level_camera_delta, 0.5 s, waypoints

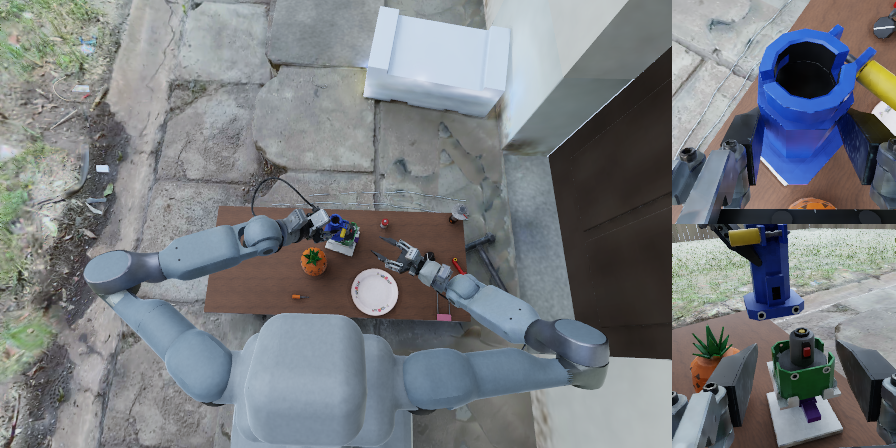R 133 1152 306, -83 18 53, 54 0 84, 54. L -8 1115 363, 62 71 33, 47 0 -88, 44. Camera 1529, 0 95 31, 100 0 0

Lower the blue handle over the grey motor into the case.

R500500500500500500501 L535518519500504500488
